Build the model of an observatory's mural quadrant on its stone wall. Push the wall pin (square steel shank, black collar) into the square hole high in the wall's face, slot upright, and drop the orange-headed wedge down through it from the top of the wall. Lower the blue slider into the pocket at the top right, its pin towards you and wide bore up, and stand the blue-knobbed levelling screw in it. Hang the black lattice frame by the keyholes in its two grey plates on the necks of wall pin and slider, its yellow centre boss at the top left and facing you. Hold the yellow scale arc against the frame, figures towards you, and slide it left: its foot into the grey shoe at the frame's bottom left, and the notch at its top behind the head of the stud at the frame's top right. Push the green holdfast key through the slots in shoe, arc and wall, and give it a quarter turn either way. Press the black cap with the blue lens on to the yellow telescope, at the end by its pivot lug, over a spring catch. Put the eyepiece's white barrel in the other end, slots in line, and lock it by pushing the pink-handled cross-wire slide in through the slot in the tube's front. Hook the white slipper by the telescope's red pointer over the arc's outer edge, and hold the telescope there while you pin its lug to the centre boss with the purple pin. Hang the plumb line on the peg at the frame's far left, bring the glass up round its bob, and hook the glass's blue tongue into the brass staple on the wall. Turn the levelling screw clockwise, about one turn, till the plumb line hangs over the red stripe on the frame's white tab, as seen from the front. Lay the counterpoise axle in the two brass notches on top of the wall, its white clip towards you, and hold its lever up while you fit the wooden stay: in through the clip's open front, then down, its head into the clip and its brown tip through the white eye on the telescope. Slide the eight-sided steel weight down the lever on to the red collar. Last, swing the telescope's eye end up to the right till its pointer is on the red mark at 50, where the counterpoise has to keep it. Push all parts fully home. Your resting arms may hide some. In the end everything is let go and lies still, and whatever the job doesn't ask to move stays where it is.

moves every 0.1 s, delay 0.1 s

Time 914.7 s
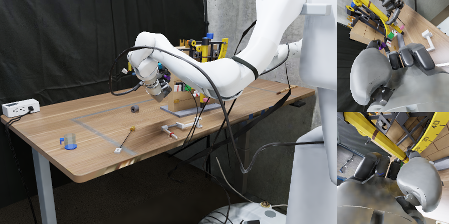C519 R537584605444492582583500556019e666550631 L504576578569483570499597525012e539555471

L510501498500497494491
L507501499500497495491
L509498502501497494491e504498492
L509499501501498494491
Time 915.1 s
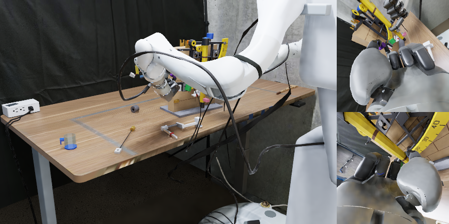C519 R537584605444492582583500556019e666550631 L508575579565476572506596526012e541554467

L506501499500498496491
L507499501500498496491
L507498501500498496491e503498493
L506499501501498496491
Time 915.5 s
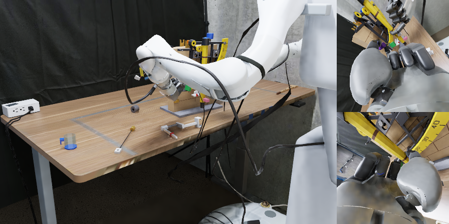C519 R537584605444492582583500556019e666550631 L511575580562472574511596527012e542554466

L505502500500498497491
L504501500e501497494
Le498494493
L500502498
